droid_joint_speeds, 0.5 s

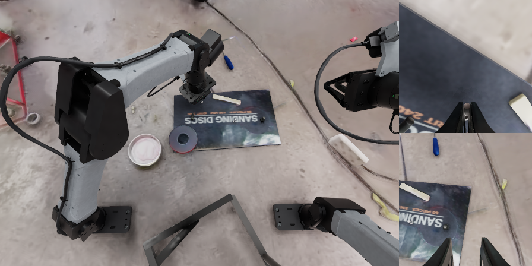R joints -4 59 64 -53 -13 -10, 285 -294 251, 66 18 -73, 21 -98 -5, 24. L joints -38 135 115 -61 1 -76, 387 3 38, 10 -11 -99, 61 -78 15, 7. Camera 55 13 567, 35 -1 -94, -1 -100 1

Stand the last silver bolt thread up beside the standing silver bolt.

[0.00, -0.01, -0.01, 0.01, 0.00, 0.00, 0.75, -0.35, -0.22, -0.39, 0.31, -0.69, -0.04, 1.00]
